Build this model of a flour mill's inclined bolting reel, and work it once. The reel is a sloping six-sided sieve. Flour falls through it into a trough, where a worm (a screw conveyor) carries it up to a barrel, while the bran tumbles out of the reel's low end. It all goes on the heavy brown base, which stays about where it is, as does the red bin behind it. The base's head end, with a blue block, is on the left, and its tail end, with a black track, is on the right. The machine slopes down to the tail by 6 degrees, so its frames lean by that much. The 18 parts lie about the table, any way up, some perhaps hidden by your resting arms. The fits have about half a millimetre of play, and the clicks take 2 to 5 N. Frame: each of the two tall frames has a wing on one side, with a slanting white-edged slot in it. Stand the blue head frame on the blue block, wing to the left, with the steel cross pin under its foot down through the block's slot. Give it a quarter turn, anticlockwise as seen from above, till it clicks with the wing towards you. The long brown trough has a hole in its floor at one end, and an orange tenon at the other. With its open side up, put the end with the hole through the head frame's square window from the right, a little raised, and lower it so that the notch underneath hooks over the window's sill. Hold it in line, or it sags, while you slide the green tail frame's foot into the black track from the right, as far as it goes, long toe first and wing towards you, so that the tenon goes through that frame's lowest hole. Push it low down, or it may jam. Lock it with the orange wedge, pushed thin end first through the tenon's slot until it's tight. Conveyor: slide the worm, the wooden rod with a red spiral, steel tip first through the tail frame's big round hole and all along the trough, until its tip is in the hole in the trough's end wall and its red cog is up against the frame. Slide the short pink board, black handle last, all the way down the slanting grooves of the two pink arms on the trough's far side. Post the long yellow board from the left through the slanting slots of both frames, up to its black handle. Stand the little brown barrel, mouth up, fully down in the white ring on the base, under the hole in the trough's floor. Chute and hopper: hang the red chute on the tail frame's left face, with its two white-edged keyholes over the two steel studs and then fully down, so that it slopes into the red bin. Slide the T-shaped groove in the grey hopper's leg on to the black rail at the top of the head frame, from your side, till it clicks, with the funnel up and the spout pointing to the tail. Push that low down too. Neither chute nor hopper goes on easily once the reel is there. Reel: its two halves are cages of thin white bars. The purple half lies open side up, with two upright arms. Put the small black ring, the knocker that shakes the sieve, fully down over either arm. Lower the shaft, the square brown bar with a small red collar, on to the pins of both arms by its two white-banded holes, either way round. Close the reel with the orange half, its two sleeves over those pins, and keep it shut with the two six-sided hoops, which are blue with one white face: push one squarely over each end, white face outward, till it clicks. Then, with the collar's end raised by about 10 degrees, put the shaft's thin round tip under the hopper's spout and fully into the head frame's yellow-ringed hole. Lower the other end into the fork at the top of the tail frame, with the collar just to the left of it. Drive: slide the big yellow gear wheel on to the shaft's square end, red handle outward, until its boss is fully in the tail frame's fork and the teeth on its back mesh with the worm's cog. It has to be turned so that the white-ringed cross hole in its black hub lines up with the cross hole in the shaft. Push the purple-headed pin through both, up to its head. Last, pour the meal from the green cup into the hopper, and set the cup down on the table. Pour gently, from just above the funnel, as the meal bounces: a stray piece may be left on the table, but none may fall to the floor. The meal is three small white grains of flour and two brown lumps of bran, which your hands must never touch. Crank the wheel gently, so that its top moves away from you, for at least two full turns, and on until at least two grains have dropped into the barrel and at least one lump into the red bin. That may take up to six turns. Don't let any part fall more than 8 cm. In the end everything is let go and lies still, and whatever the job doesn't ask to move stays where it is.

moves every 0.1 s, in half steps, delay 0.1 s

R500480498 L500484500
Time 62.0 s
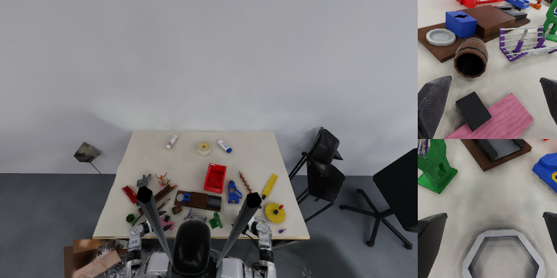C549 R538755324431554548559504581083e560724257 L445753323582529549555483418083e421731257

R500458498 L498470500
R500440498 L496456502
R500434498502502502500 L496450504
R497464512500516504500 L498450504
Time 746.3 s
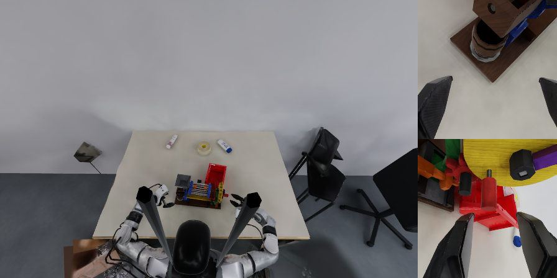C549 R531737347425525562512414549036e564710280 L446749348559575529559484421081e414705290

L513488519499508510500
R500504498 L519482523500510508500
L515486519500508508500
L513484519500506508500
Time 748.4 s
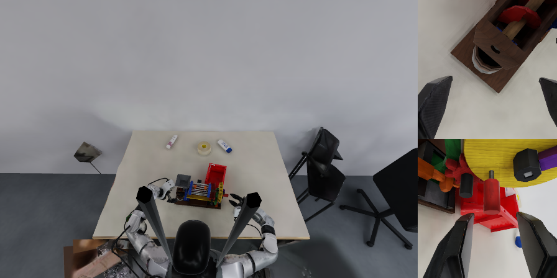C549 R529738349425525562513414550036e563711281 L450748353553583520554486417081e420704299

R481506513
R483506513
R485504511
R485502511
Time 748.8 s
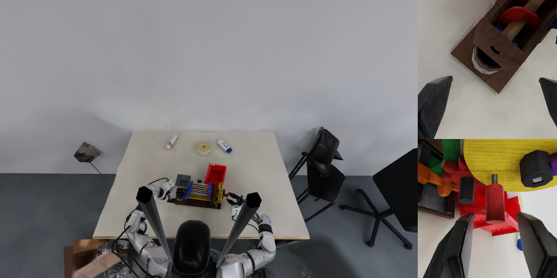C549 R526739351425525562513414550036e562713283 L450748353553582520554486417081e420704299

R487502513
R487502513
R490500509
R494500506
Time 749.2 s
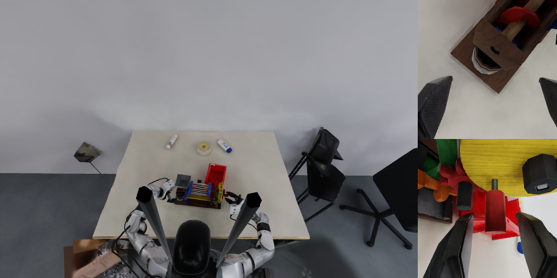C549 R524740352425525562513414550036e561713284 L450748353553582520554486417081e420704299

R496498504500500500465
R496498502500500500465
R496498502500500500478
R496498500500498500485
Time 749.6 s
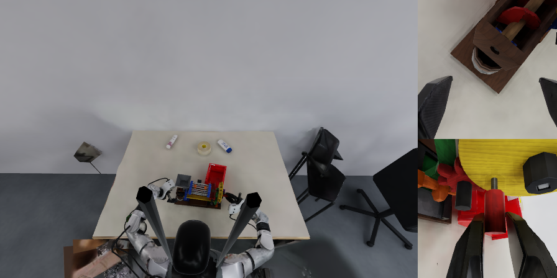C549 R524740353426525562513414550016e561713284 L450748353553582520554486417081e420704299

R496500500500498500485
R498500500500498500485
hold
hold
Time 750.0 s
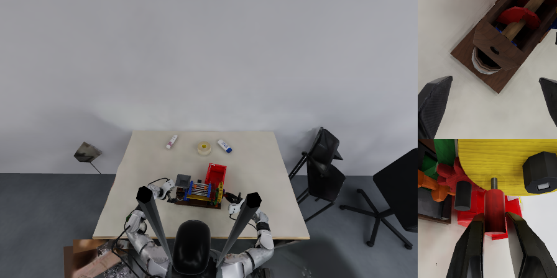C549 R524740353426525562513414550016e561713284 L450748353553582520554486417081e420704299

hold
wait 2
R497498490
R495498478
R495494472
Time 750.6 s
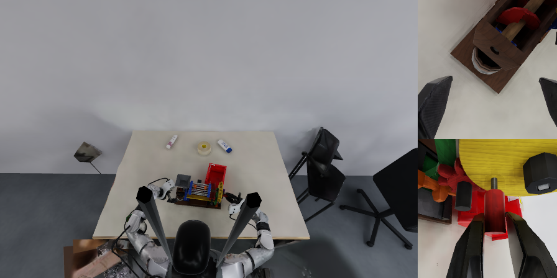C549 R524740351426525562513414550016e561713283 L450748353553582520554486417081e420704299

R497490472
R497486474
R497484474
R497480478
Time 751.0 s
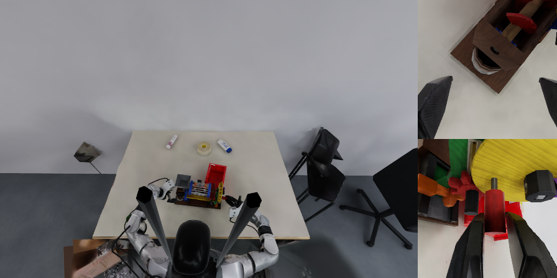C549 R524739347426526562512415551016e564710279 L450748353553582520554486417081e420704299

R499476480
R499472484
R499470486
R499466490
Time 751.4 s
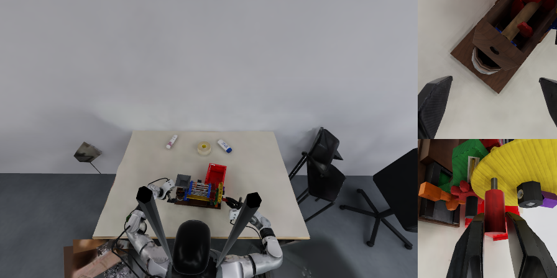C549 R524735344426526562512415551016e566706276 L450748353553582520554486417081e420704299

R500464492
R502464496
R502462500
R502462506
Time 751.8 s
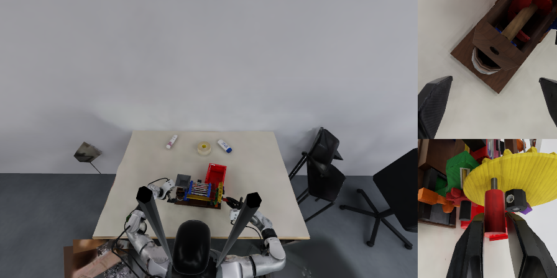C549 R524731343426527561512415551016e567703275 L450748353553582520554486417081e420704299

R503462510
R505462516
R505462518
R505462524504502504490
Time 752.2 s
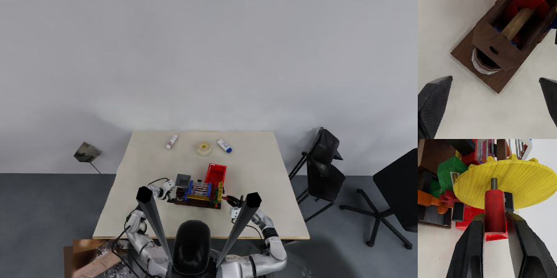C549 R525728343425529560510416553016e567701275 L450748353553582520554486417081e420704299

R506458530506504506490
R506460534508504508490
R504468532506502506490
R504478532504502504490
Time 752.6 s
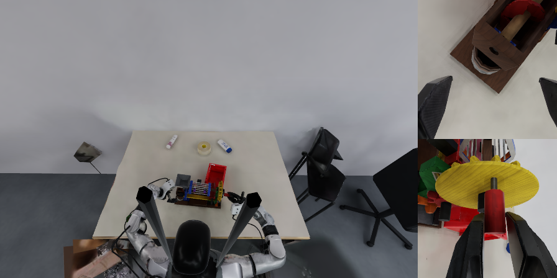C549 R526723348425527561511415552017e566702278 L450748353553582520554486417081e420704299

R504484532
R504494530
R501498528
R501506528
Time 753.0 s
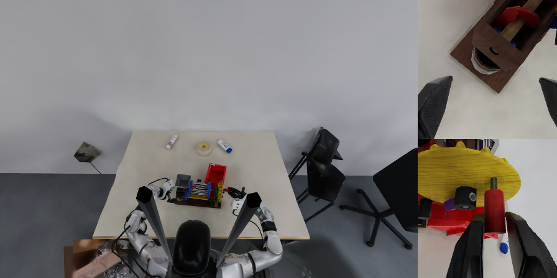C549 R526721353426525562513414550017e565704282 L450748353553582520554486417081e420704299

R501510526
R499514524
R499518522
R499524518
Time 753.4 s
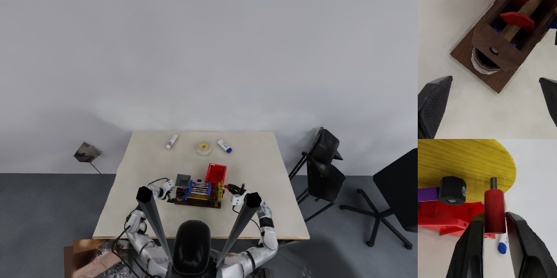C549 R526722358426524562514414550017e562707286 L450748353553582520554486417081e420704299

R499528516
R499534516
R497534510
R496534504
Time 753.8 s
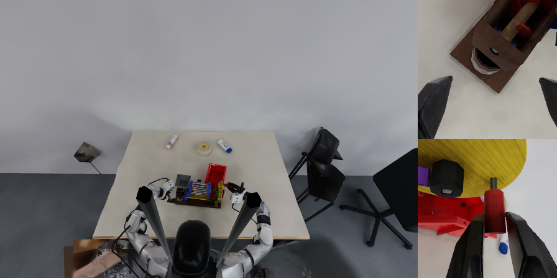C549 R526725361425523562514414549017e559709290 L450748353553582520554486417081e420704299

R496542502
R494550500494500496490
R496558498490500497490
R496564494488502495490
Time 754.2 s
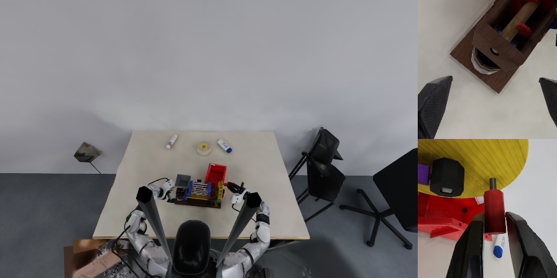C549 R526725362424517563516411544017e557710292 L450748353553582520554486417081e420704299

R495572490486502493490
R493580482482500491490
R493588478479500489490
R491592472477500487490
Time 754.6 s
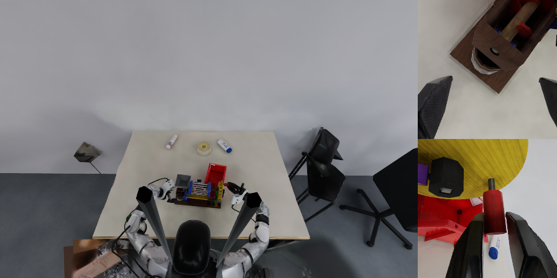C549 R526724362424511564520410539017e557711292 L450748353553582520554486417081e420704299

R490598466475498485490
R486598461473496483490
R486600457473494481490
R484604455471492481490
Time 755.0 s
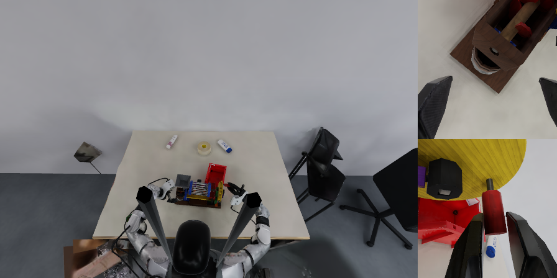C549 R526724361427508568524410536018e558712289 L450748353553582520554486417081e420704299

R483604451471490479490
R483604447469488480490
R481606443469488480490
R481600445471486481490
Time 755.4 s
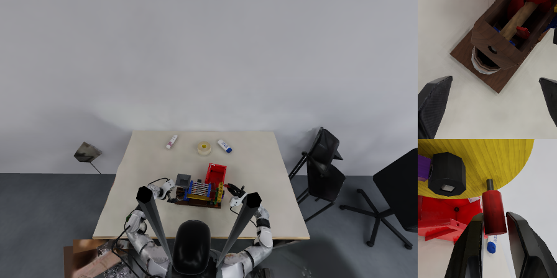C549 R526731359429515568521411541017e560712287 L450748353553582520554486417081e420704299

R500500500500500500490
R500500500500500500490
R507482518504504502490
R502496504
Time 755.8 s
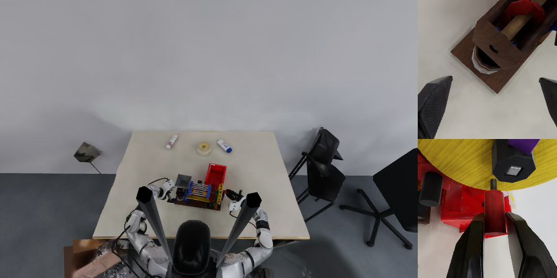C549 R525737357427522565516413547016e560713286 L450748353553582520554486417081e420704299

R502494502
R502494502
R502494502
R502494502
R502494502
R502494502
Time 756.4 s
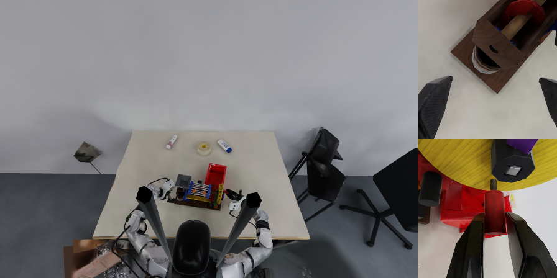C549 R525737357427522565516413547016e559713286 L450748353553582520554486417081e420704299

R502496502
R500496502
R500496502
hold
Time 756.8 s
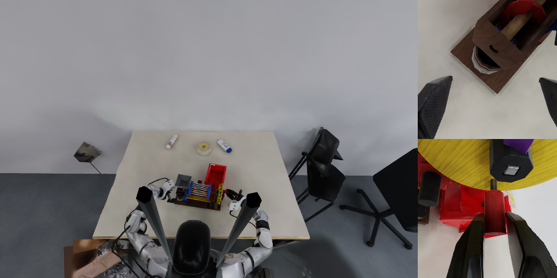C549 R525736357427522565516413547016e559713286 L450748353553582520554486417081e420704299

hold
hold
hold
hold
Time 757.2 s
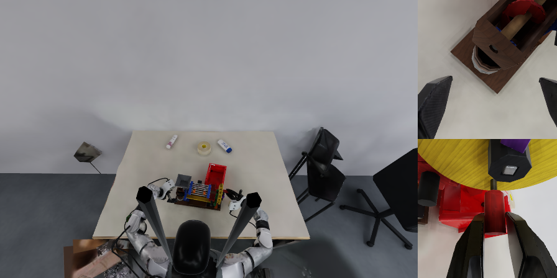C549 R525736357427522565516413547016e559713286 L450748353553582520554486417081e420704299

R502494504500498498490
R502490506496496498490
R504488508494494498490
R502498504492494498490
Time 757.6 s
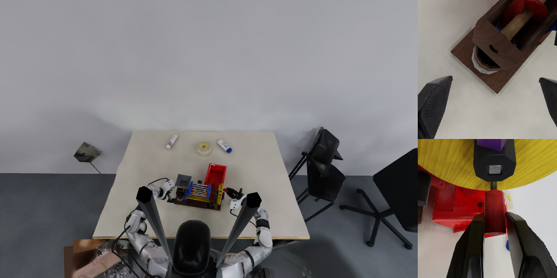C549 R526733358427522564515413547016e559712288 L450748353553582520554486417081e420704299

R502502502494494498490
R502500500496496498490
R500500500
R500498498
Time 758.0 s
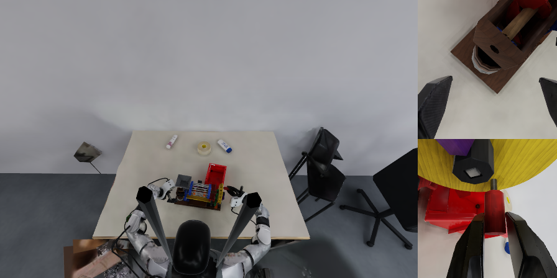C549 R526731359425523562514414548016e558712290 L450748353553582520554486417081e420704299

R502496500
R502494500
R502494498
R502492498
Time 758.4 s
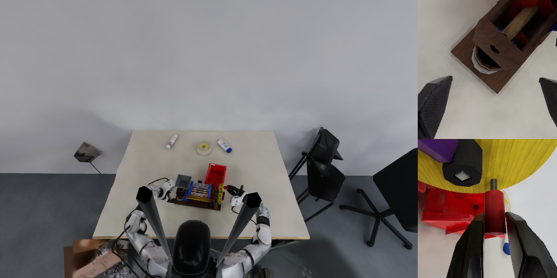C549 R526729359425523562514414549016e558711289 L450748353553582520554486417081e420704299

R502492498
R502492498
R502490496
R502492496
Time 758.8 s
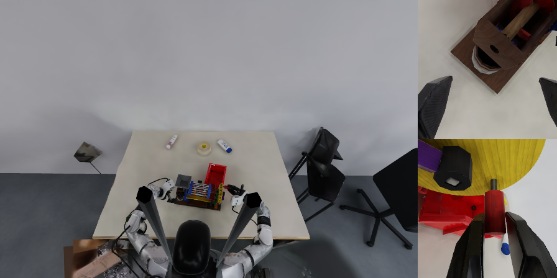C549 R526727359425523562513414549016e560709289 L450748353553582520554486417081e420704299

R502498496
R502504498
R502506498
R502506500
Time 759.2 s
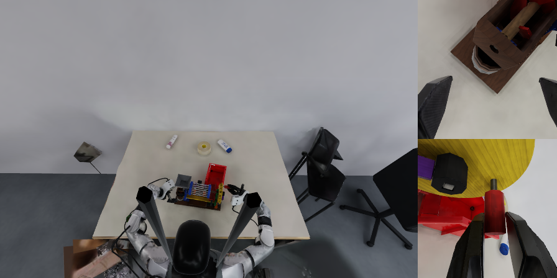C549 R526726359425524562513414549016e560708288 L450748353553582520554486417081e420704299

R502506500
R502506500
R502506500
R502506500
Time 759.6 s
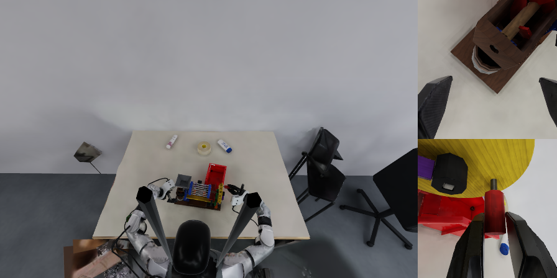C549 R526726359425523562513414549016e560708288 L450748353553582520554486417081e420704299

R502506500
R502504500
hold
hold
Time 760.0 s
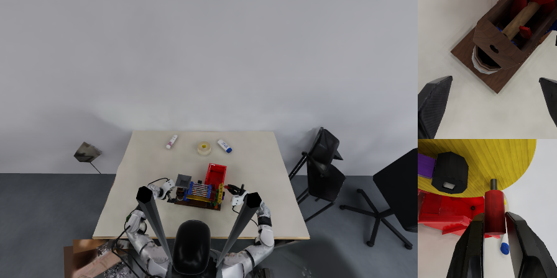C549 R527726359425524562513414549016e560709288 L450748353553582520554486417081e420704299

hold
hold
hold
hold
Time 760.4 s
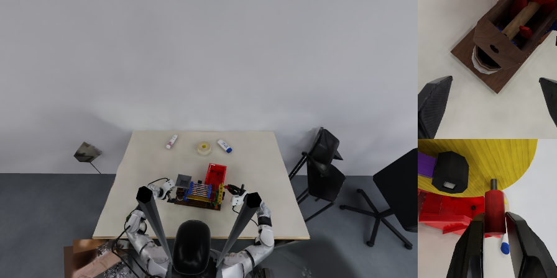C549 R527726359425524562513414549016e560709288 L450748353553582520554486417081e420704299

hold
hold
hold
R500506500
R500512502498500500490
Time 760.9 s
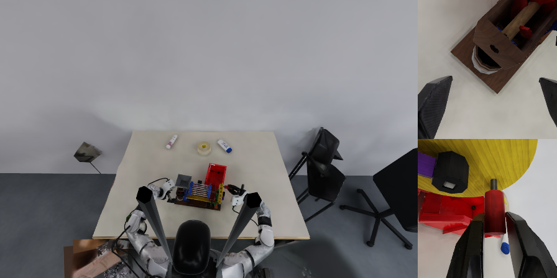C549 R527726359425524562514414550016e560709288 L450748353553582520554486417081e420704299

R498514502
R498516500
R498518500
R498518500
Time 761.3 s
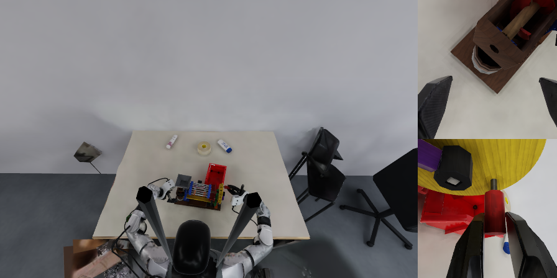C549 R527728359425523562515415550016e559710289 L450748353553582520554486417081e420704299

R498520500
R498518498
R496516498
R496516496
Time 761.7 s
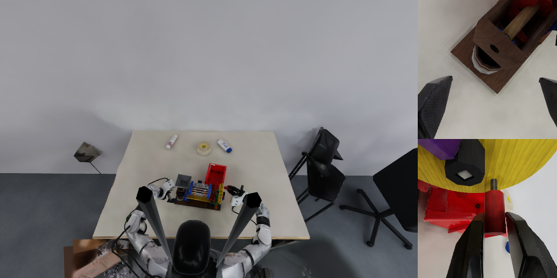C549 R527731359425524562515415550016e558711289 L450748353553582520554486417081e420704299

R496518494
R496520492
R495522490
R495526488
